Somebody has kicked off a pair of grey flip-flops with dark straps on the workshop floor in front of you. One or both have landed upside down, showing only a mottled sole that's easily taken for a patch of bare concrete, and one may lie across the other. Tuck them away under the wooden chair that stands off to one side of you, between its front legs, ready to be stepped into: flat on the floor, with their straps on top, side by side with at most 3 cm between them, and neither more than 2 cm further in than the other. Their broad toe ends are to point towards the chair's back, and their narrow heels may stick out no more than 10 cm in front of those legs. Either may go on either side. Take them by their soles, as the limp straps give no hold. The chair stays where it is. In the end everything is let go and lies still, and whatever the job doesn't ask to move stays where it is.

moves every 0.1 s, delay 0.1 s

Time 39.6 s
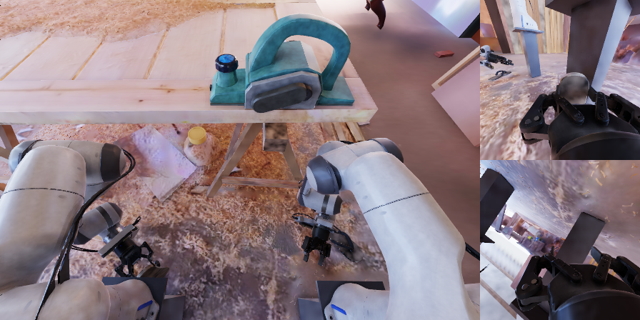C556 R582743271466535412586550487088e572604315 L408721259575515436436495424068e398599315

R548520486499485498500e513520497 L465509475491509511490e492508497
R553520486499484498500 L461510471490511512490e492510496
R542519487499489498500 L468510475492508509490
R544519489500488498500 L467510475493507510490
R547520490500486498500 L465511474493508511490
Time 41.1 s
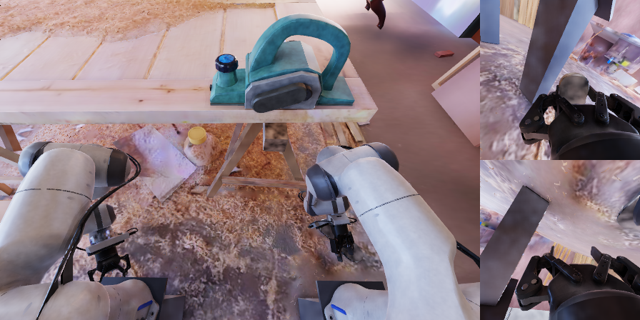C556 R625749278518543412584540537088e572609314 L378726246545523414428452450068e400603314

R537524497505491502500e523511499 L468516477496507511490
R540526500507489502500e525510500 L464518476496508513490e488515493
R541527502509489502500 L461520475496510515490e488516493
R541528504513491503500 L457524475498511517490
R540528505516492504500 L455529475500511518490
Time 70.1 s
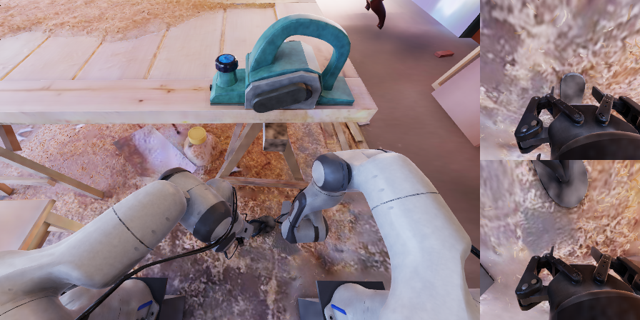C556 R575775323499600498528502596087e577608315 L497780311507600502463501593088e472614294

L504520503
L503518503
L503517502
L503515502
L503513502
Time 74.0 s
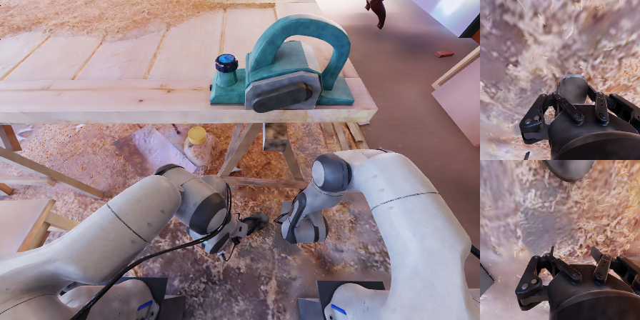C556 R575775322499600498528502596087e577608315 L489779308508600500447504585068e467612298

L470488491498480498490
L470488492498478499490
L479490495499482499490
L475491495499480500490
L471491495499478500490
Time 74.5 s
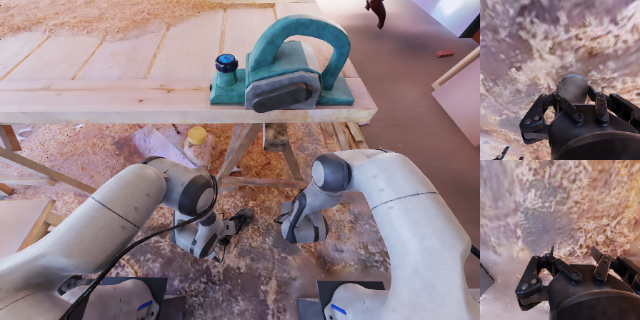C556 R575775322499600498528502596087e577608315 L475776304508600498429508570068e458610305

L464491495499475501490
L459491494499473502490
L457491495499472503490
L458491495500472503490
L460491495500472503490
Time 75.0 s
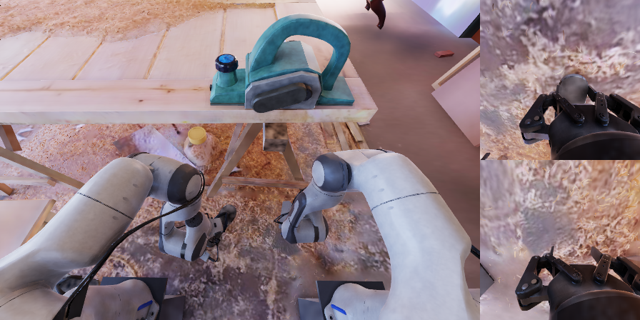C556 R575775322499600498528502596087e577608315 L459774301505600497411506545068e448609310

L461491494500472504490
L461492494499472504490e474497509
L461493494499473504490
L459494495499473505490
L457494495499473505490
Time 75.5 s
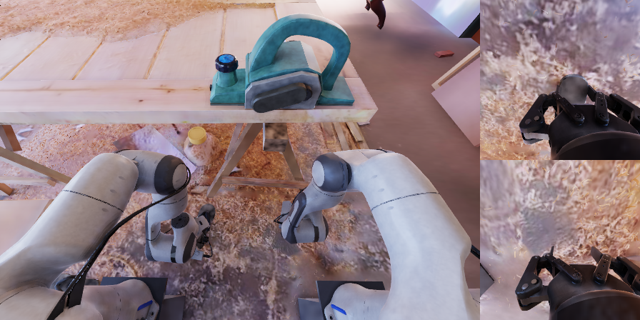C556 R575775323499600498528502596087e577608315 L443771298501600494401501513068e438608314

L456495494499473505490
L456495492499473505490
L456496491499473505490
L456497491499473506490e467500503
L456497490499473506490e466500501
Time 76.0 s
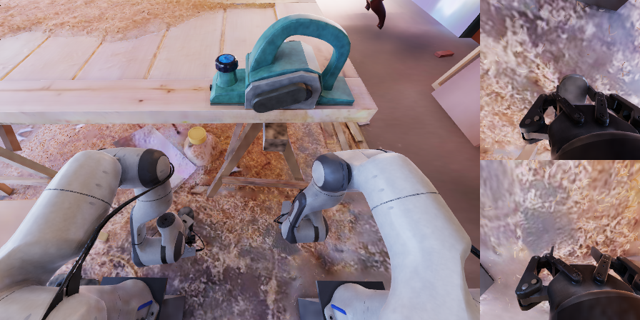C556 R575775323499600498528502596087e577608315 L426770293497599490402495480068e425608316

L456498489499473506490
L456499488499473505490
L456499487499473505490
L469500491499480503490
L469501490499481503490
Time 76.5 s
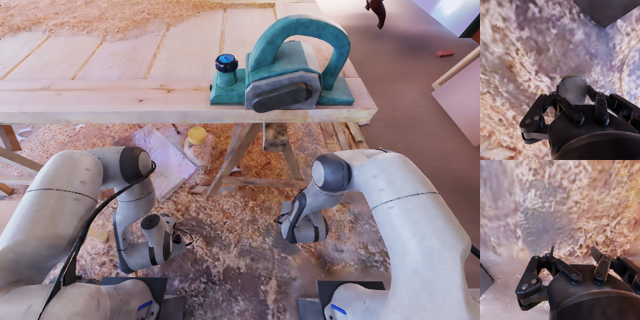C556 R575775323499600498528502596087e577608315 L409769288494599486414487450068e412608316

L467502489499479503490
L474502491499483503490
L470503489499482503490e471502493
L466504487499480503490
L472504489499483502490
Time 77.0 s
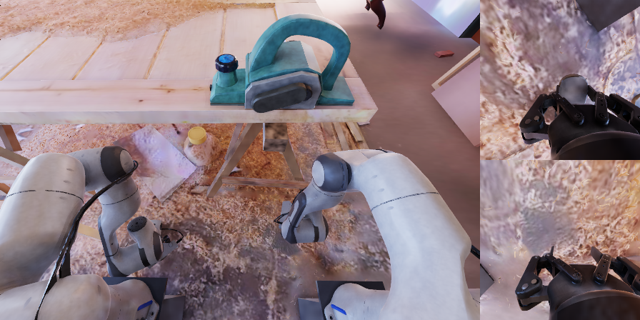C556 R575775323499600498528502596087e577608315 L397769283494598483428483432068e399608313

L469505489499482502490
L466506488500481501490
L470507492500483501490
L466508492501482501490
L463509491502481501490
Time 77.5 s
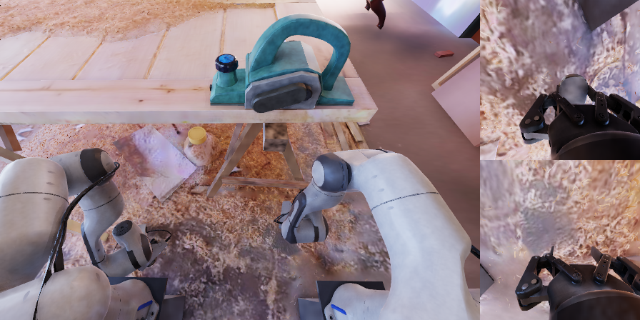C556 R575775323499600498528502596087e577608315 L385769277494598480446480419068e387608309

L467509493502483501490
L463510493503483501490e463504477
L460510492503482502490
L461510493503483502490
L458511495505484503490
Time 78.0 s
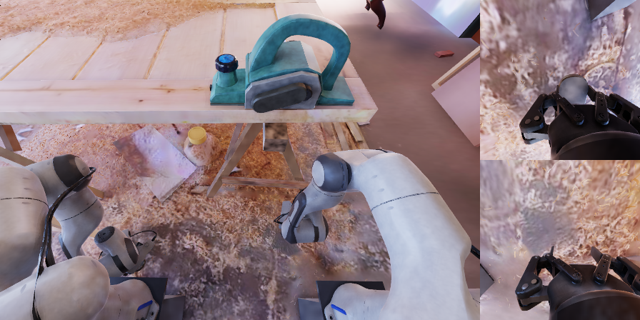C556 R575775323499600498528502596087e577608315 L371770271496598480465480408068e373608301

L457512497507484503490
L454513498508484503490
L451514502510486504490
L452514507511488505490
L456514510511491506490
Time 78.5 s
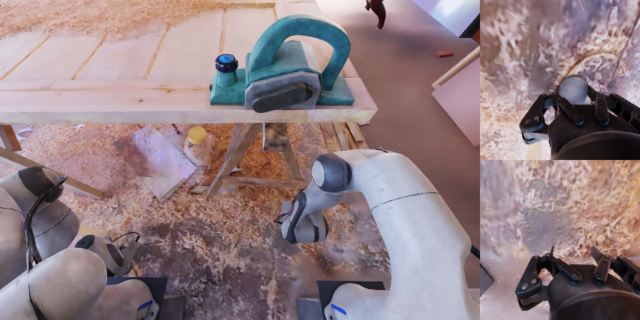C556 R575775323499600498528502596087e577608315 L355772268496599486484485402068e360608290

L465514512510493506490
L472514514509496506490
L478515515508497506490
L482515515508498505490
L484514514507498505490
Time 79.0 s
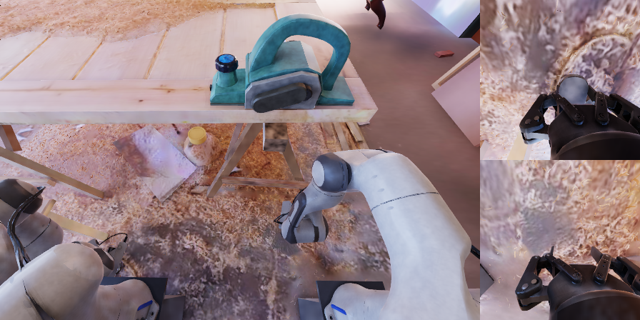C556 R575775323499600498528502596087e577608315 L343773269493600493492493401067e353608280

L485514513507499505490
L486513511506499505490
L486512511506499505490
L486512511506499504490
L488512511506499504490
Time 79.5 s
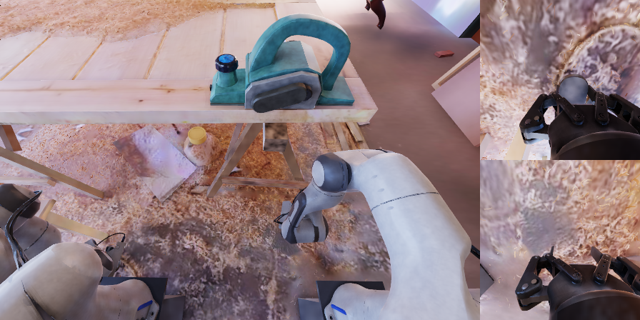C556 R575775323499600498528502596087e577608315 L340774271490599497493496400067e352610277

L490511510505499504490
L493510508504499503490
L495510508504499503490
L495509508504500503490
L495509508504500503490
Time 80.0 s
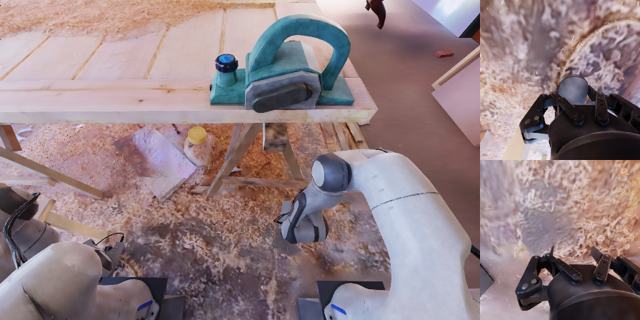C556 R575775323499600498528502596087e577608315 L338775271489599498494498400067e351611276

L496508506503500503490
L497507503
L498504502
hold
hold
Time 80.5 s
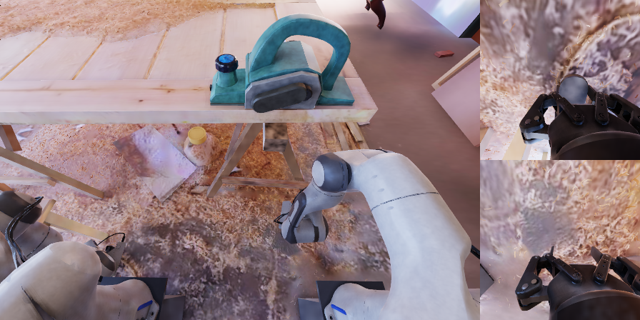C556 R575775323499600498528502596087e577608315 L337777273487599501495501400067e352614274

L499498500
L500497499
L501497499
L501497498
L501497498
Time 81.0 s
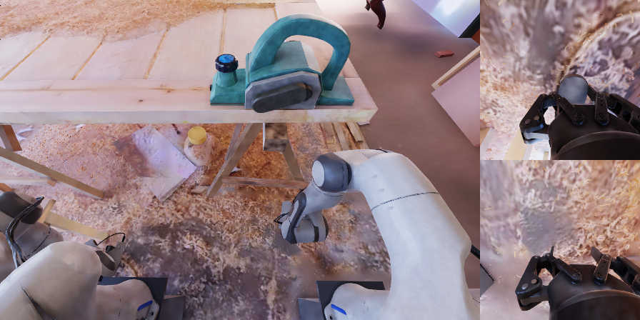C556 R575775323499600498528502596087e577608315 L336777273486599502494501400067e352615274

L501497499
L501497499
L501497499
L489499499
L477501500
L465505501
L459510501
L466511501
L471513502
L476515502
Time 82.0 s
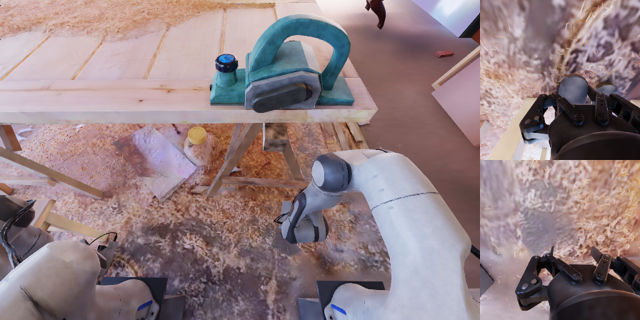C556 R575775323499600498528502596087e577608315 L326777274485599502496501400067e350614271

L479516502
L485515501
L488517501
L491518500
L492519500
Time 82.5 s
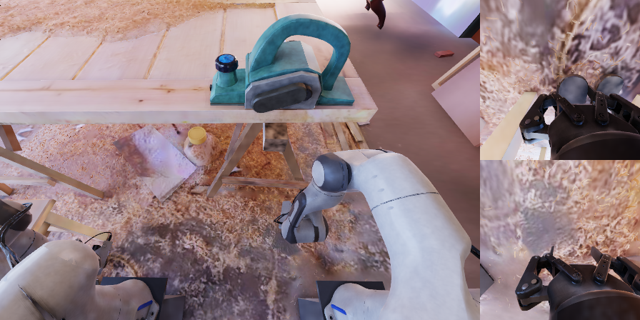C556 R575775323499600498528502596087e577608315 L319779274486599501496501400067e349615268

L493517500
L494517500
L495518500
L496518501
L497517501
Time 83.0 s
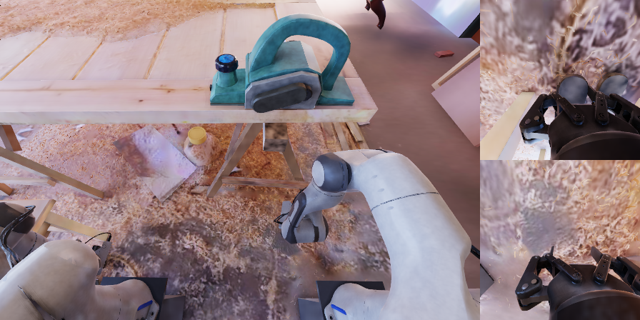C556 R575775323499600498528502596087e577608315 L317782274486599501496501400067e349617267

L498516501
L499514500
L499513500
L499511500
L499510500
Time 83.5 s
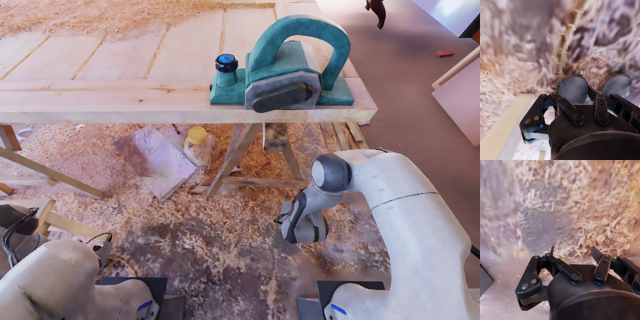C556 R575775323499600498528502596087e577608315 L317783274486599502496501400067e350619267

L499510500
L499509500
L498508500
L498506500
L499504500
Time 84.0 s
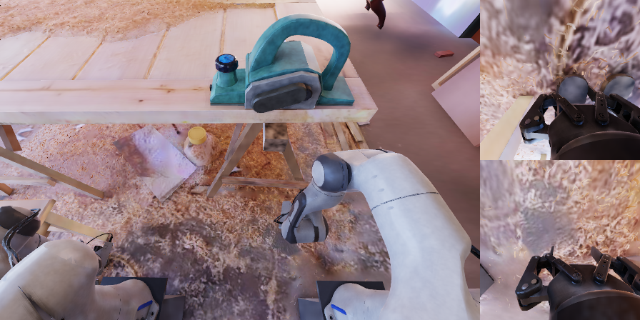C556 R575775323499600498528502596087e577608315 L317785274487599501494501400067e351621266

hold
hold
hold
hold
hold
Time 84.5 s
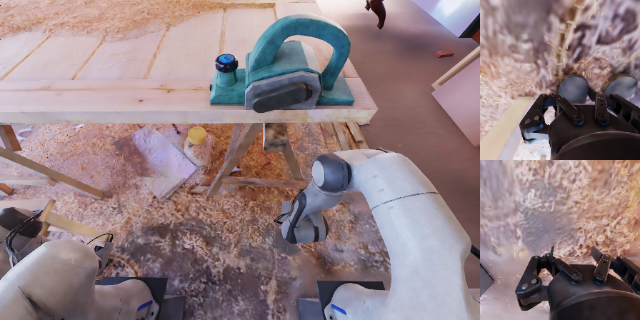C556 R575775323499600498528502596087e577608315 L317786274487599502494501400067e351622266

hold
hold
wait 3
L501498500499500499521
L501497500499500499521
L501495500500500499521
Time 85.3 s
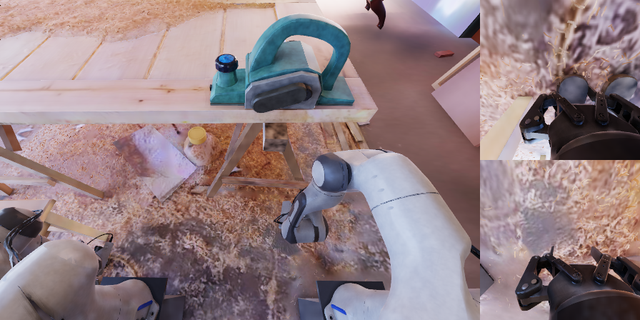C556 R575775323499600498528502596087e577608315 L317786274487599501494501400071e351622266

L501494500500500499513
L515489497500503499500
L529484494500506498500
L540479490501512497500
L546474487503517497500
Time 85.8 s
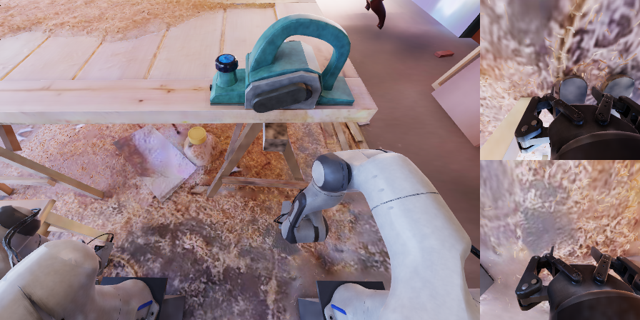C556 R575775323499600498528502596087e577608315 L319785274488599502491501400088e350620267

L536477488503515498500
L533475487504517497500
L532474487505521497500
L531471487506524497500
L530469486506526497500
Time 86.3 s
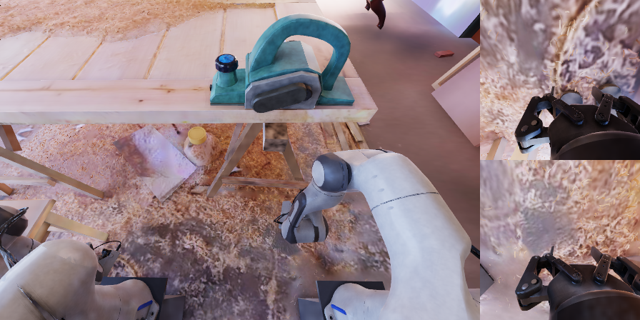C556 R575775323499600498528502596087e577608315 L333779270493600506470504405088e347614265

L528467488506527497500
L526465490506527498500e484470473
L523462494505527498500e486467478
L521460497505528499500
L518455502504528500500
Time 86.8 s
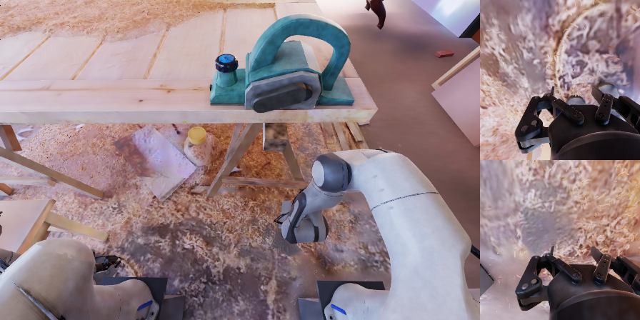C556 R575775323499600498528502596087e577608315 L342770265500599511441509420088e343607259

L515452505503528501500
L511446511500528502500
L508441517498528503500e508441535
L501438528495528504500e518434548
L496438536492527505500
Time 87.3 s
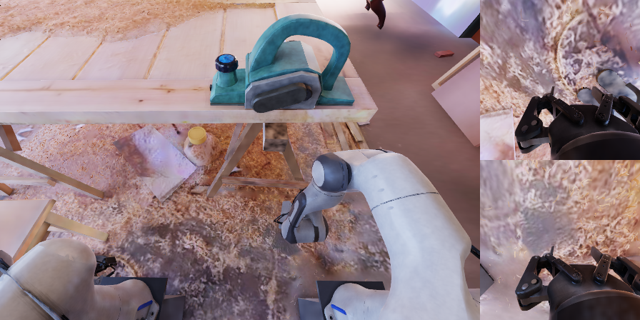C556 R575775323499600498528502596087e577608315 L345756266503599511418509444088e343593263

L494451531492521504500
L496464523493515502500e520455530
L498476513495510501500
L499485503496507500500
L499490499497506500500
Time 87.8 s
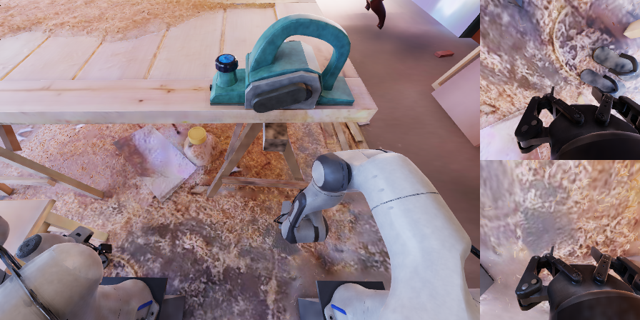C556 R575775323499600498528502596087e577608315 L342742278500600504407502462088e350577278

L499492500497506500500
L499492503497506500500
L499492505498506500500
L500493504498504500500
L500495502499503500500
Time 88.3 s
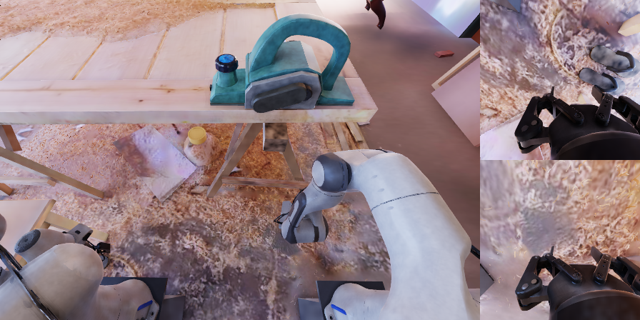C556 R575775323499600498528502596087e577608315 L341740279500600501406501467088e351574279

L501496500
L502497499
L502497499
L502497499
L502497500
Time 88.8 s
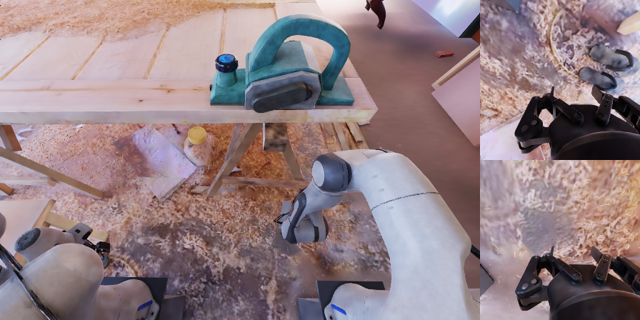C556 R575775323499600498528502596087e577608315 L341739279500600501405500468088e352573280

L502497501
L502498502
L502499502
hold
hold
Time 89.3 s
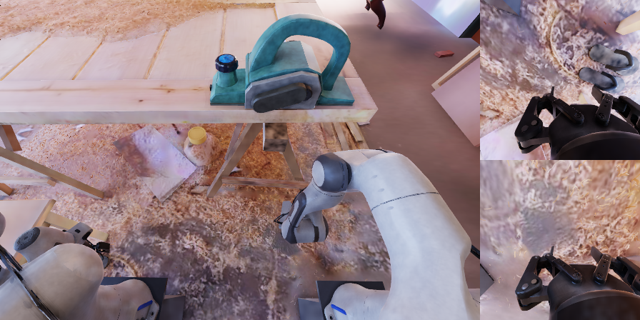C556 R575775323499600498528502596087e577608315 L341738279500600500405500469088e352572280

hold
hold
hold
hold
hold
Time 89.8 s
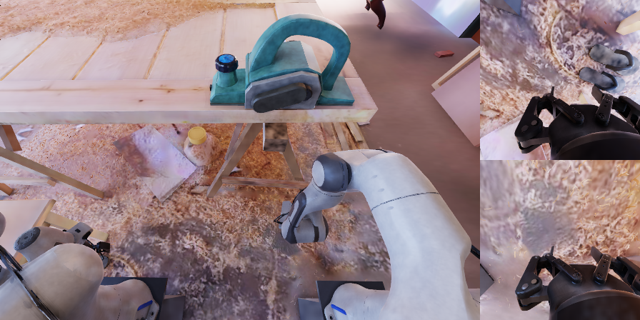C556 R575775323499600498528502596087e577608315 L341738279500600500405500469088e352572280

hold
hold
hold
hold
hold
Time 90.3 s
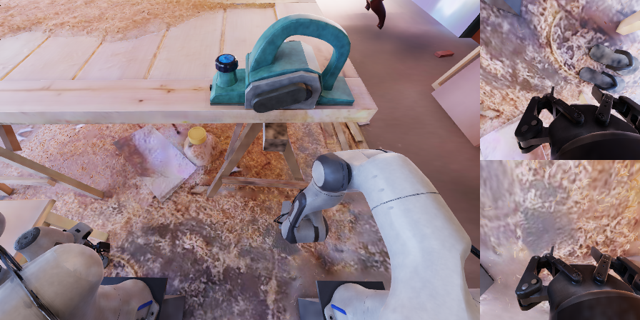C556 R575775323499600498528502596087e577608315 L341738279500600500405500469088e352572280

hold
hold
hold
hold
hold
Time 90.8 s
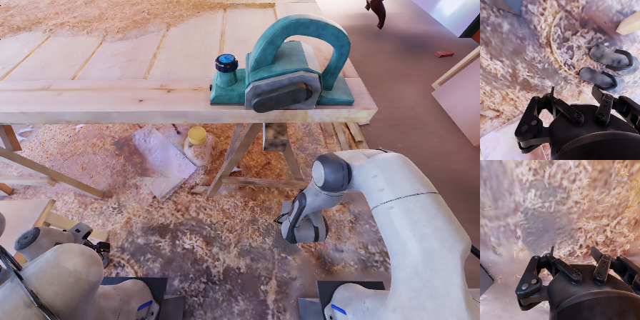C556 R575775323499600498528502596087e577608315 L341738279500600500405500469088e352572280

done
